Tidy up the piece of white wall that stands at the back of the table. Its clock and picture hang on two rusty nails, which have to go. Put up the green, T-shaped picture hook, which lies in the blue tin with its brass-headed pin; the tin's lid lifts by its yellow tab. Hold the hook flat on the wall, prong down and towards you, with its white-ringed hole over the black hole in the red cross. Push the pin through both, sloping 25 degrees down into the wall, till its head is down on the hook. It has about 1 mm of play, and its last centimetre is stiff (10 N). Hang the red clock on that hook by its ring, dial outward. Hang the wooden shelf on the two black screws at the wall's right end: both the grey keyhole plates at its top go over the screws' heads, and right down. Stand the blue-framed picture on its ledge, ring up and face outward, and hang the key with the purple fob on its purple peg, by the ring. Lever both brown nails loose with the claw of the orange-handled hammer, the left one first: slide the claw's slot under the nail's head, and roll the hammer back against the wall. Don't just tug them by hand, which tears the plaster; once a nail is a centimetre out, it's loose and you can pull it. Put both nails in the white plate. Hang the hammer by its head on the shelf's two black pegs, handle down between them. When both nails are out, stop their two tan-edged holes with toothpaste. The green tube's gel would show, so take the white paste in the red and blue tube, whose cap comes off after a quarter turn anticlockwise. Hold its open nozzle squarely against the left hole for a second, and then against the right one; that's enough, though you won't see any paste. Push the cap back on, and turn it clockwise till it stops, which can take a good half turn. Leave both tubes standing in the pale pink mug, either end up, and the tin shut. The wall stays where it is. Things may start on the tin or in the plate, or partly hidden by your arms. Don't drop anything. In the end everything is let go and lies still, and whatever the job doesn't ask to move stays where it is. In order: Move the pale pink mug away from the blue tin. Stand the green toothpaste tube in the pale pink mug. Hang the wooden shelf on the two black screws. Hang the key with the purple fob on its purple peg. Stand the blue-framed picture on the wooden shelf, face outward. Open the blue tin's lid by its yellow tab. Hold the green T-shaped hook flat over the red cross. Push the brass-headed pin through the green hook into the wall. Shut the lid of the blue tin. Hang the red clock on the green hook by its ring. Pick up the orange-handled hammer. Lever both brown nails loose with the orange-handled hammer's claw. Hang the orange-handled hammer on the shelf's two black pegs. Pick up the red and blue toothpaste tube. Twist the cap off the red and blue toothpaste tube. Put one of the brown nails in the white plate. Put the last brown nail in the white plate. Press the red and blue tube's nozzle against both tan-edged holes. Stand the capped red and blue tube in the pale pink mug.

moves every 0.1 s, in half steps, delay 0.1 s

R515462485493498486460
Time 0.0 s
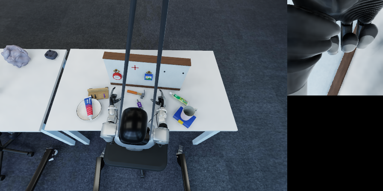C561 R528751386422484561563475574084e537738303 L459747388579481559439489578085e449738308

R530426472488494473460
R543396463485492463471
R547390464487492461491
R549402460485494461500
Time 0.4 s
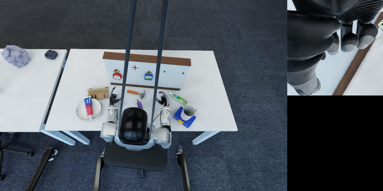C561 R534739381418504557553471580034e543737297 L459747388579481559439489578085e449738308

R551410458483496461500
R553422456483496461500
R555428456483496461500
R555432456483496459500
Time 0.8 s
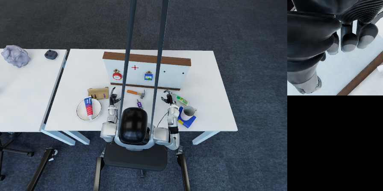C561 R542725373419531550541468586034e554731295 L459747388579481559439489578085e449738308

R555436456483496461500
R555444456485496461500
R555450458485496463500
R555458458485496461500
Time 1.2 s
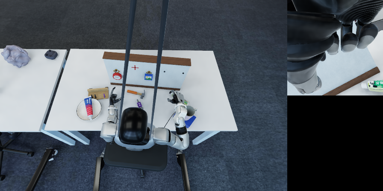C561 R550717366427555541529470591034e564721293 L459747388579481559439489578085e449738308

R555460458487494459500
R557468456487494459500
R559474457487496459500
R561480457487496459500
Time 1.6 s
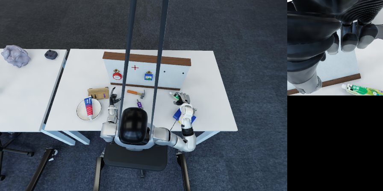C561 R558713358441575530516474595034e568713288 L459747388579481559439489578085e449738308

R559486459487496459500
R561492459485494457500
R561496459485494457500
R563504457487496455500
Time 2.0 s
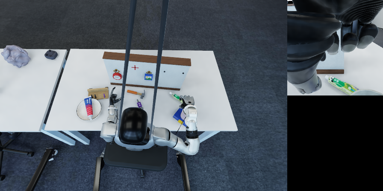C561 R566713351459589518505483598034e569709283 L459747388579481559439489578085e449738308

R561510457487496457500
R559516459487496457500
R553518464489496461500
R546516470492498469500
